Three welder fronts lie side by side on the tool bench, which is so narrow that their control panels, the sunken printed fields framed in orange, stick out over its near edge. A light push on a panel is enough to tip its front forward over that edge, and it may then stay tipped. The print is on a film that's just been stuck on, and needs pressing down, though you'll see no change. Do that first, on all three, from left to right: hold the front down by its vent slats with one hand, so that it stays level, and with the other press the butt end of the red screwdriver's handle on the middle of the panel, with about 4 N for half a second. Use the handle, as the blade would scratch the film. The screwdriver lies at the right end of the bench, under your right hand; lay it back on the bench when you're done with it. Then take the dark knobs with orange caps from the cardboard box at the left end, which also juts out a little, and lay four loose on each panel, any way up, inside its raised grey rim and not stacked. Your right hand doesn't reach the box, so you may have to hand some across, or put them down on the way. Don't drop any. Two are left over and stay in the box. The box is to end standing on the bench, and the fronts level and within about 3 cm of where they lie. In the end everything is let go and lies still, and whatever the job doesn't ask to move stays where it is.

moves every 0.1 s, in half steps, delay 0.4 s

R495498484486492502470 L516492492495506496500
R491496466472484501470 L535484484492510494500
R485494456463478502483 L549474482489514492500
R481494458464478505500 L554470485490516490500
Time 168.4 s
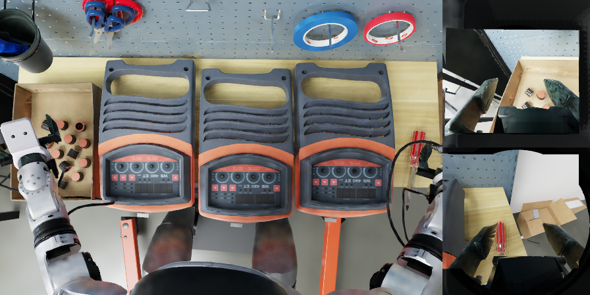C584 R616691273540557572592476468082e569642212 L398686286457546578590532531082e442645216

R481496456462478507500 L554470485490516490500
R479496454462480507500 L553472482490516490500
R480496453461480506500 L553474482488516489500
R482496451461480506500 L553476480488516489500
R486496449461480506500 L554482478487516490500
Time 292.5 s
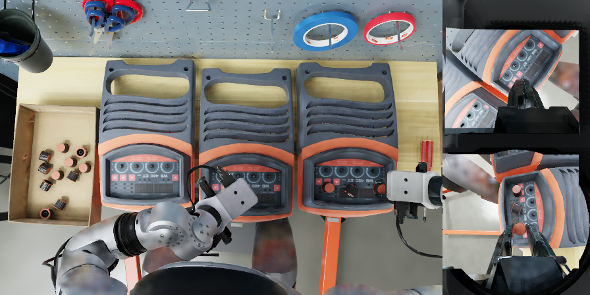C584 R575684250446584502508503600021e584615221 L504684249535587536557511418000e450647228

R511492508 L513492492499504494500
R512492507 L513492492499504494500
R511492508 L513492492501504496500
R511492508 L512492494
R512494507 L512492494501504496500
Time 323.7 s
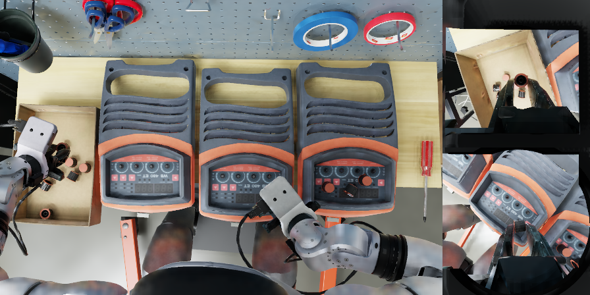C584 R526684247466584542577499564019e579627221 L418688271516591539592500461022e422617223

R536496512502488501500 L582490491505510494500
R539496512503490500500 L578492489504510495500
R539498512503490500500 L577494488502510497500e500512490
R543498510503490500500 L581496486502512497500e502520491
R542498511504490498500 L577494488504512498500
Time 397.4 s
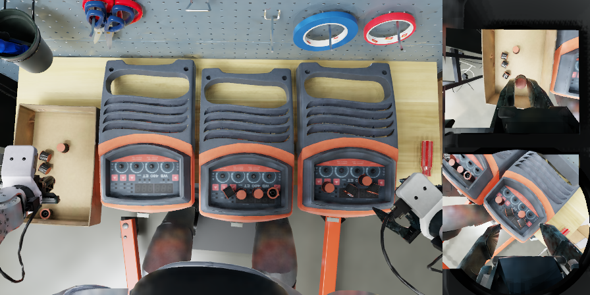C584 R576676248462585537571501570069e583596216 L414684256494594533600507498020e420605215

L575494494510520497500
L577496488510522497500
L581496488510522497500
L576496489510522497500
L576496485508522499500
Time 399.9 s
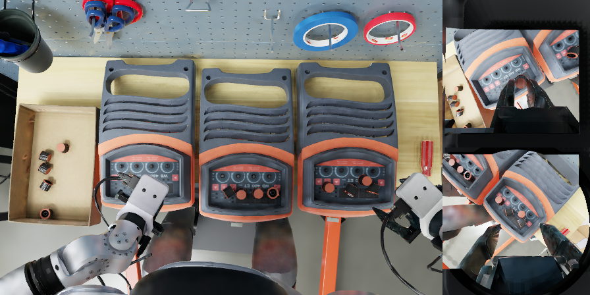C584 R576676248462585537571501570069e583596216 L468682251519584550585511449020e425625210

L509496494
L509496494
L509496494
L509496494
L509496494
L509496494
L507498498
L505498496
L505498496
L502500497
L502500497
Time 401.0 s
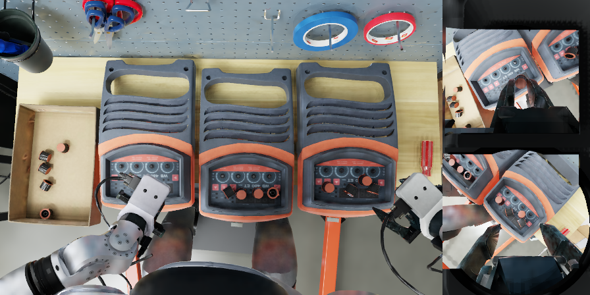C584 R576676248462585537571501570069e583596216 L469682251520584550585511448020e425626210

L502500497
hold
L504500498
L504500498
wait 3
L509518514
L516538529
L509548524
L498546509
L494534501
L496524505
L498518503
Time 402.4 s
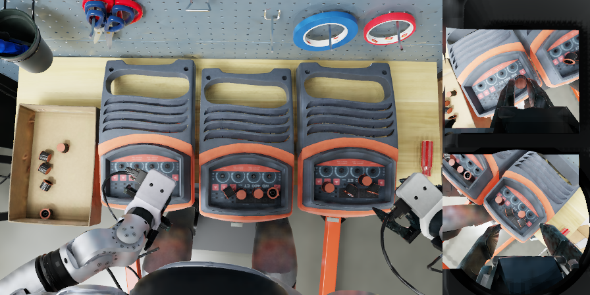C584 R576676248462585537571501570069e583596216 L472686254522584550586508449020e427630211

L499514504
L499508504
L498504506
L498500506503500500514
L499500504503500500513
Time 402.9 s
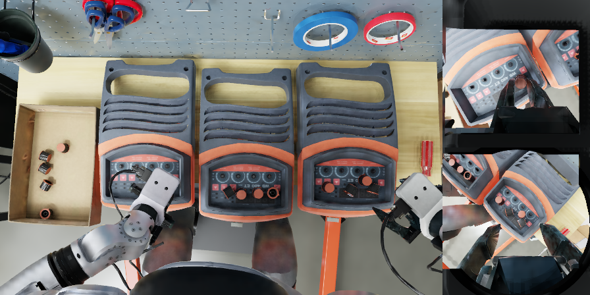C584 R576676248462585537571501570069e583596216 L471692253520585549585509449020e429633211

L499500504503500500507
hold
hold
hold
L497492500
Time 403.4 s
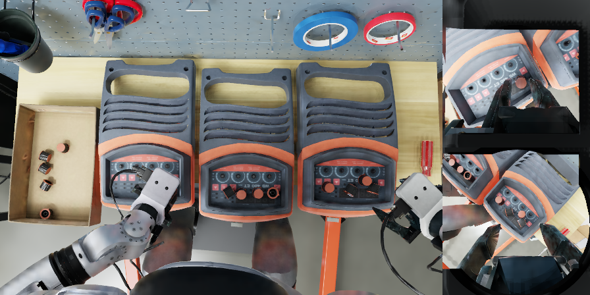C584 R576676248462585537571501570069e583596216 L472692254521584549585509449031e429633211

L497482498
L498470496
L496462495
L471462496500492500508
L444466498498486499508
L430476503501472496500
L432482511503462492500
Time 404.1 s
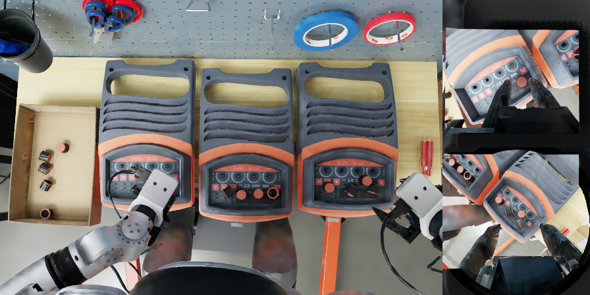C584 R576676248462585537571501570069e583596216 L471689253521584550585510448031e428631211

L429488512502454491500
L418492513501452496500
L416494512501452496500
L416496512501454496500
L414496511501454496500
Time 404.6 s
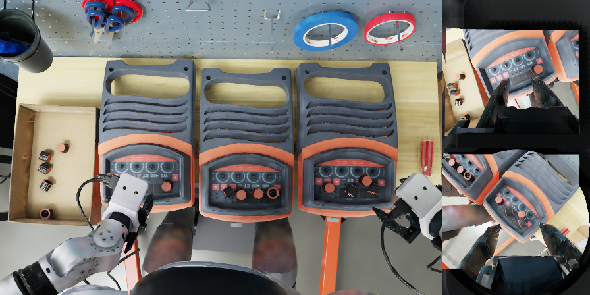C584 R576676248462585537571501570069e583596216 L457685251511585551594508467039e423620206

L413496510501454496500
L410494510501452498500
L410494510501452498500
L410496507500452497500
L409496504500452497500
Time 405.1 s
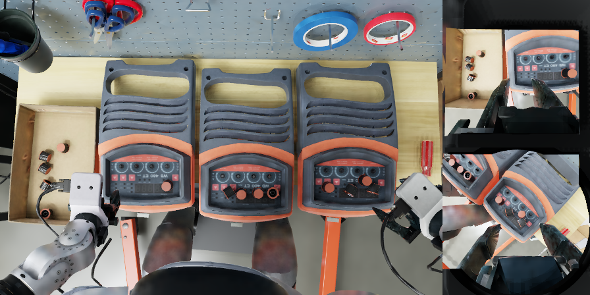C584 R576676248462585537571501570069e583596216 L441685250498586550600504497039e422614202

L409496502500452497500
L409496502500452497500
L410498500498452496500
L411502498497452498500e505524496
L423514502497454498500e508544499
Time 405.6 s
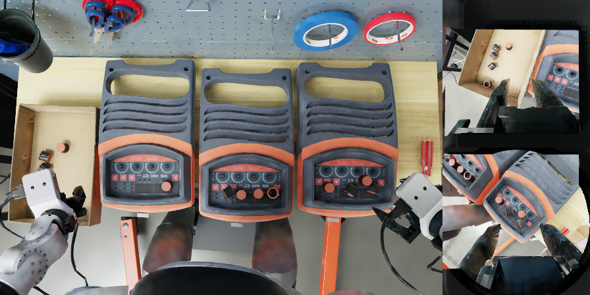C584 R576676248462585537571501570069e583596216 L422685250482588545594501535039e422612201

L434528501497458498500
L454540495496466499500
L468546489494474501500
L481542488494480501500e518550506
L482524491496488502500e517536500
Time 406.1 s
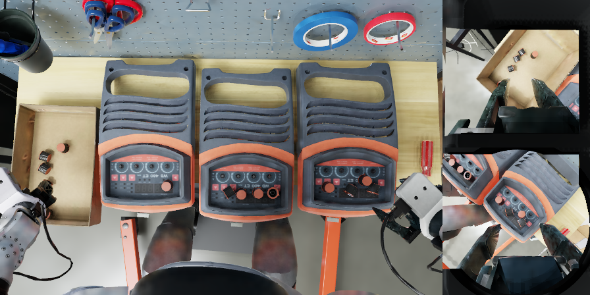C584 R576676248462585537571501570069e583596216 L408687251473589538579498561039e423616201

L482516494498490503500
L480510500498492506500
L484514501499490504500
L487514498498492503500
L487514498499492502500
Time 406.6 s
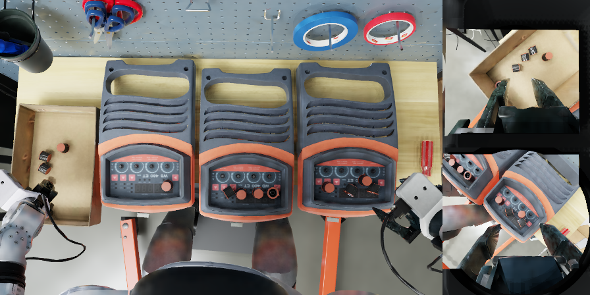C584 R576676248462585537571501570069e583596216 L405696250470590531568498573039e427627203

L486512499499492502500e512520504
L487512498500492503500e514522505
L487506498500494503500
L484498501
L488496503
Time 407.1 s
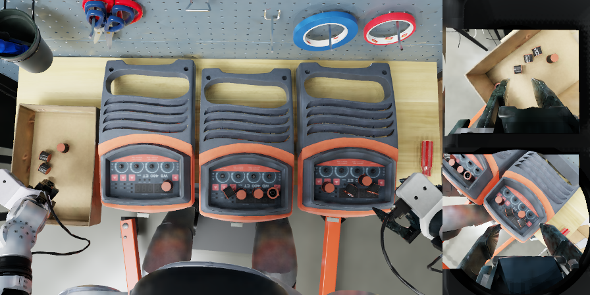C584 R576676248462585537571501570069e583596216 L404700250469591528564498577039e428630204

L490494503
L490494503
L490494503
L490494503
L490494503
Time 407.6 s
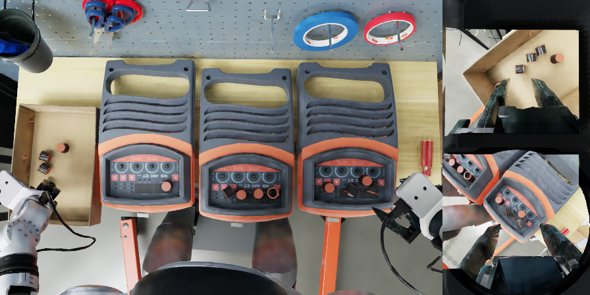C584 R576676248462585537571501570069e583596216 L404702249468591527563499578039e430632205

L490494503
L490494503
L492496501
L494498501
L496498502
L498498503
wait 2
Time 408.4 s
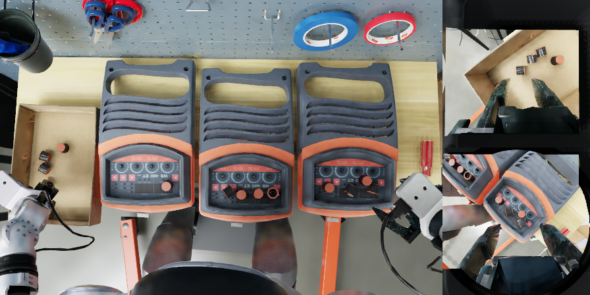C584 R576676248462585537571501570069e583596216 L403701249467590527562499579039e430633205

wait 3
L492516507
L488536513
L486544509
L488546496
L490536493
L494530495
L495524496
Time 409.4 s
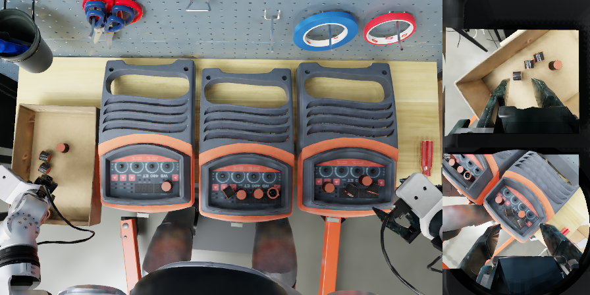C584 R576676248462585537571501570069e583596216 L401705253467590529562497579039e430634209

L498520496
L499514494
L502510494
L505506496497502500495
L506504499498502499495
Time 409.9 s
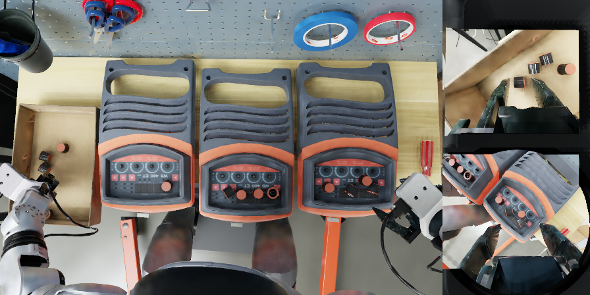C584 R576676248462585537571501570069e583596216 L399710254466590528561498579039e432637215

L506504499498502499493
L507504500498502499493
L506504499498502499493
L506504499498502499493
L506504499500502500493
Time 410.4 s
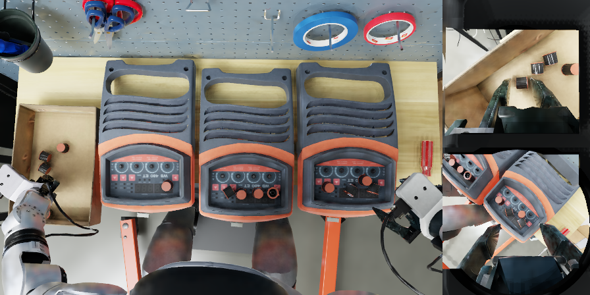C584 R576676248462585537571501570069e583596216 L398711253466590527561499579034e432637216

L506504499500500500493
L504504501500500500493
L506504499498502499493
L506504499498502499495
L506504499498502499495
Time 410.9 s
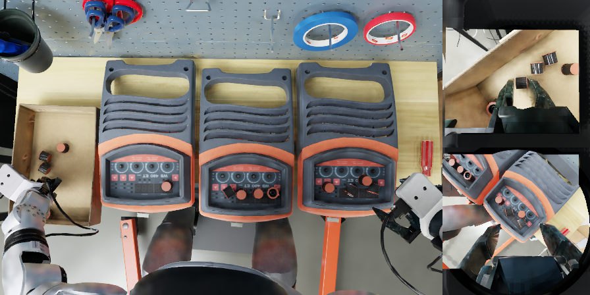C584 R576676248462585537571501570069e583596216 L398711253466590527562499579021e432637217

L504494501498502499506
L506484502
L507468508
L505454514
L506442512503510500500
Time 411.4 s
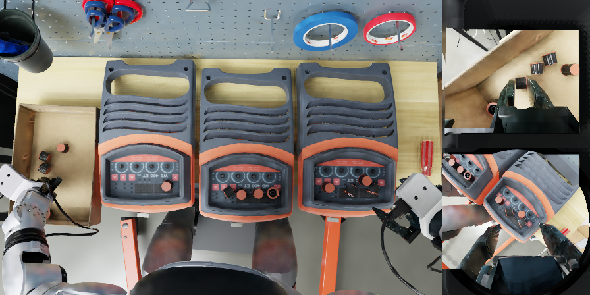C584 R576676248462585537571501570069e583596216 L399711253466590527562499579020e432637216

L509436512504520498500
L512430511505526496500
L513430512505526496500
L518430513505528496500
L522432514506530495500
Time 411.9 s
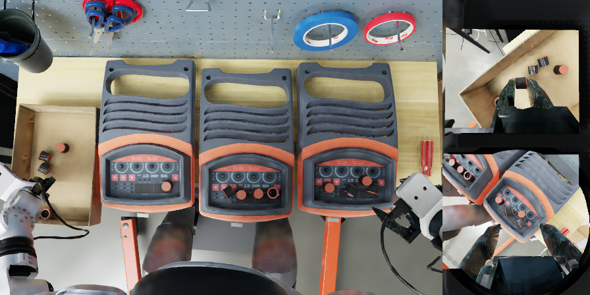C584 R576676248462585537571501570069e583596216 L398701253466590528566502575020e428632210

L539444512508536496500
L553458510508540496500e498472469
L568474509510544497500e504486468
L575484506508546499500
L582492501506546499500
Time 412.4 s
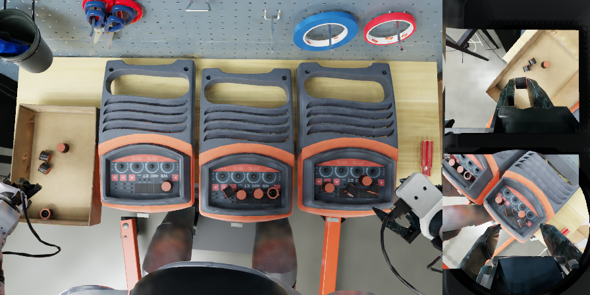C584 R576676248462585537571501570069e583596216 L399686253473590536581501558020e424621204

L583494502507544500500
L585498496507544500500
L588500493506544499500
L588500493506546499500
L588500493504546498500
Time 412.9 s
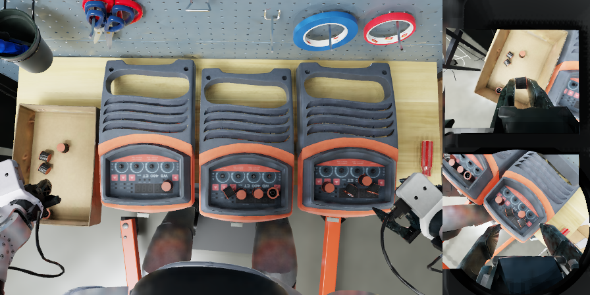C584 R576676248462585537571501570069e583596216 L415683254489588546596498528020e424617198

L587500490504546498500
L588500489504546498500
L588502486504544498500
L588502486504546498500
L583502490504540498500
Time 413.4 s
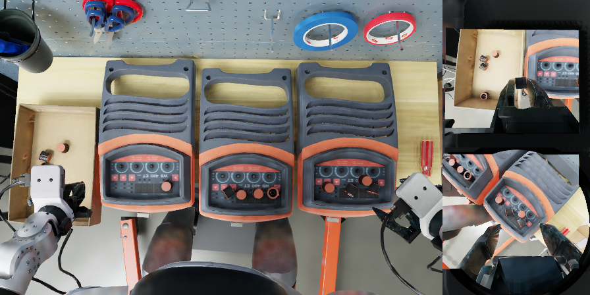C584 R576676248462585537571501570069e583596216 L431683253503586550600498498020e424616196

L573500490501534498500
L561502486501526498500
L549504484498520499500
L541502488498514499500
L537502490500512497500
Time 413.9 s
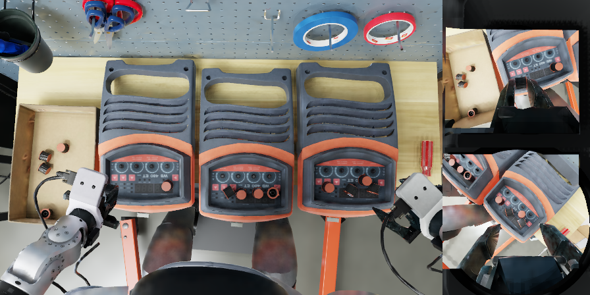C584 R576676248462585537571501570069e583596216 L448683252519585550594499466020e424617198

L531502488498510496500
L528502489498508496500
L528500489498506496500
L527500490500506497500
L527500490500506497500
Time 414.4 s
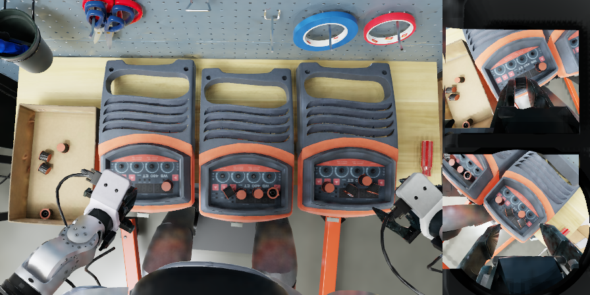C584 R576676248462585537571501570069e583596216 L456683251525585547589500453020e424619201

L522500491
L516500492
L513500492
L512500494
L512500494
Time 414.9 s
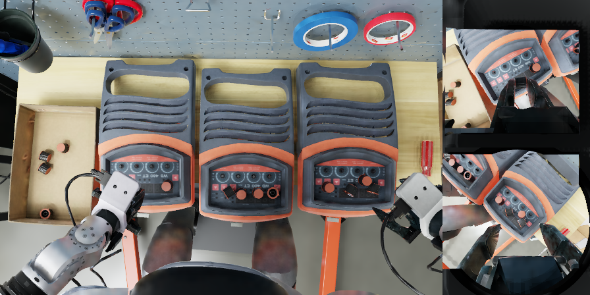C584 R576676248462585537571501570069e583596216 L459683251527584546586501449020e424620201

L512500494
L512500494
L512500494
L509498494
L509498494
L511498496
L511498496
L509500494
L510498493
L511498496
L511498496
L511498496
L510500493
L510500493
L511498496
L511498496
L512498494
L510500493
L510500493
L509500494
L522518511
L532536527
L527546518
L512546494492502501500
L506536485493502500500
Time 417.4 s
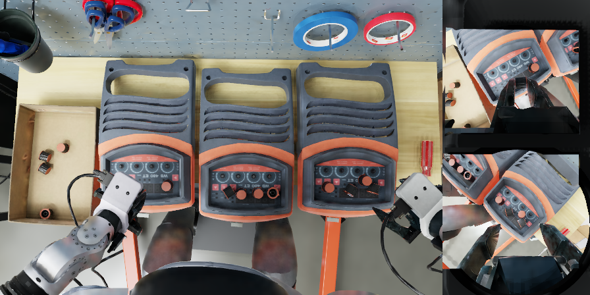C584 R576676248462585537571501570069e583596216 L460684251527584547586501449020e424621202

L510526490
L510518493
L511514496
L512508494
L514502495
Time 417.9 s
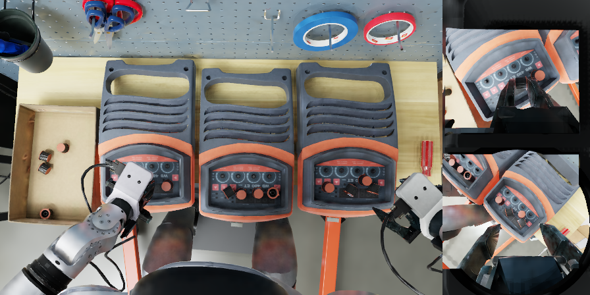C584 R576676248462585537571501570069e583596216 L462691255526585546586501449020e427629205

L514500495501502496514
L514500495499502494510
L514500495498500496505
L512500494
L512500494
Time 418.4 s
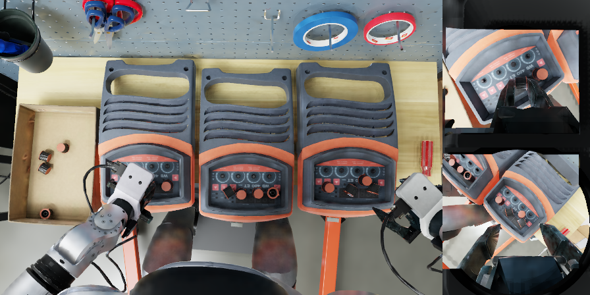C584 R576676248462585537571501570069e583596216 L462694255526585546586501449022e428630205

L514498495
L512490494
L512480494
L512468491
L508462489
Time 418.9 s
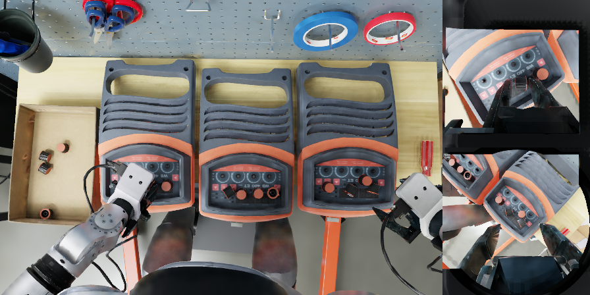C584 R576676248462585537571501570069e583596216 L462694255526585546586501449030e428630205

L482458494499494494507
L457456500499488494507
L469468504500490493505
L470480513500478493500
L456490512500466493500
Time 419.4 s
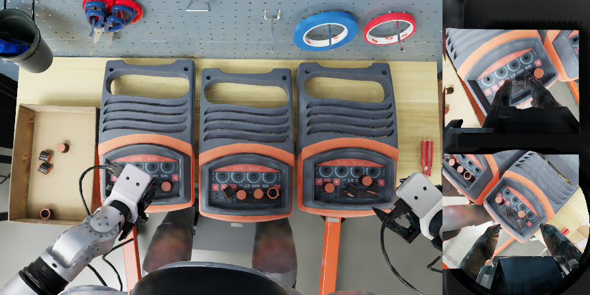C584 R576676248462585537571501570069e583596216 L460688253525585546586502449032e426626204

L432496507496454495500
L424498508496452495500
L423498512496450495500
L420500510497450498500
L420500507495450496500
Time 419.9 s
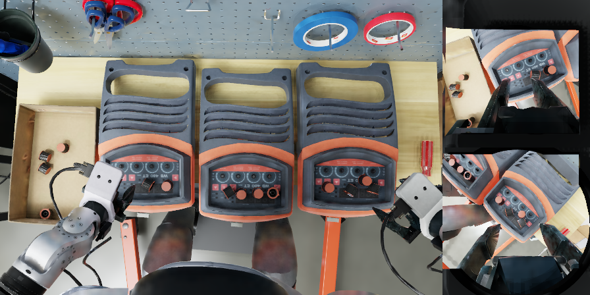C584 R576676248462585537571501570069e583596216 L450684254519586548593500463037e424620202

L418502503495452496500
L418502503495450496500
L416504505495450496500
L416502505495450496500
L416504502495450496500
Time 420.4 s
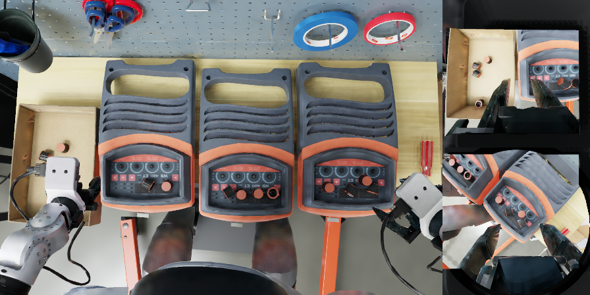C584 R576676248462585537571501570069e583596216 L431684257501587550600499501037e424619200

L419504502492450497500
L420506503494450498500
L433522500494454498500
L444536498495458496500
L468552493495468496500
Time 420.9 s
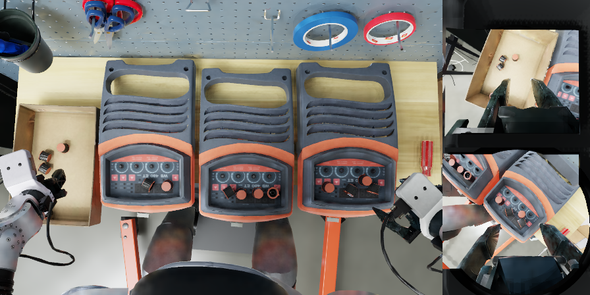C584 R576676248462585537571501570069e583596216 L412684259484588544593498537037e424622202

L483556490494476498500
L491550488494482501500
L492530491496490502500
L496526492497492500500
L500524497498494499500
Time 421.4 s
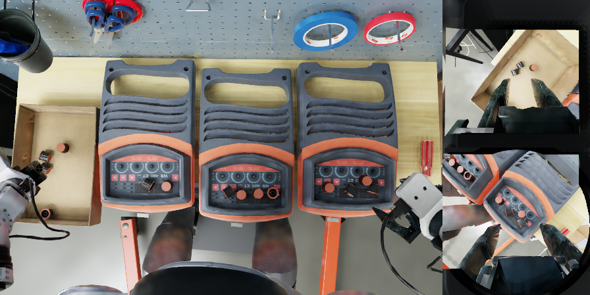C584 R576676248462585537571501570069e583596216 L403690260475589537580497560037e425626208

L500524500498494499500
L500522497498494499500
L500520497
L501520498500494500500
L503520500
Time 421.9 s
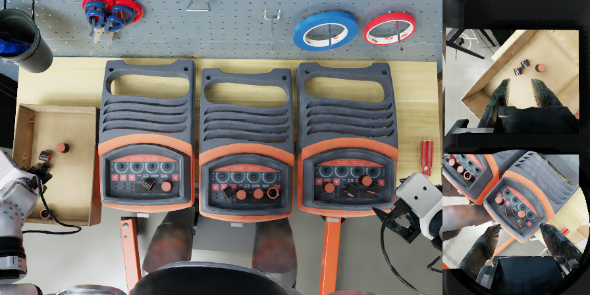C584 R576676248462585537571501570069e583596216 L401697260472590533575499567037e427631211

L503516500
L501508498
L503504500
L504504501
L504504501
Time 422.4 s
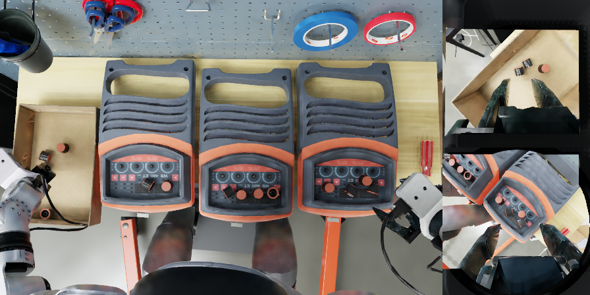C584 R576676248462585537571501570069e583596216 L401701259471590532572499569037e429633213

L504504501
L504504501
L506504502
L504502501
hold
hold
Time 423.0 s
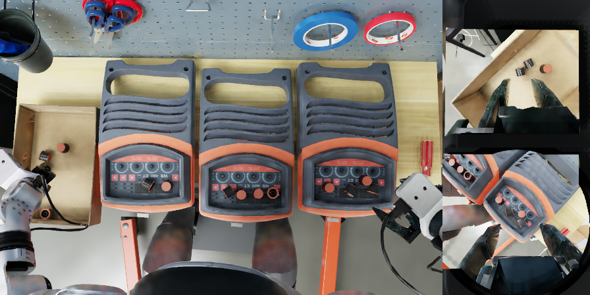C584 R576676248462585537571501570069e583596216 L401701259470590532572499569037e429633214

hold
L501518506
L497534510
L490538507
L487536498
L488530496
L490526497
L491520496
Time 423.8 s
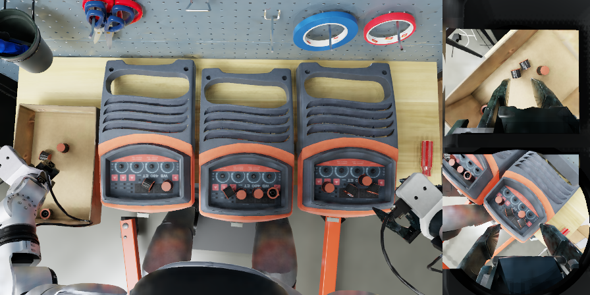C584 R576676248462585537571501570069e583596216 L401705262471590533572497569037e430635217

L492518494
L494514495
L495512496
L497512498
L497510498
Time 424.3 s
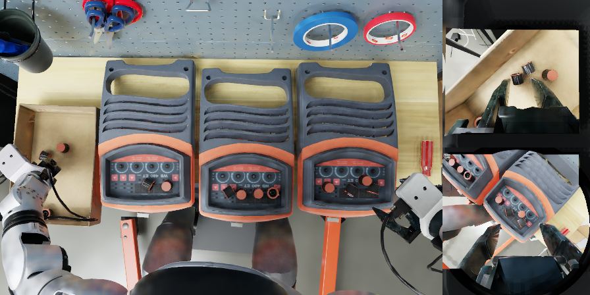C584 R576676248462585537571501570069e583596216 L400710263471590533572498570037e433637224

L496506495
L498504493
L501502498497500500495
L500502497497500500495
L501502498497500500493
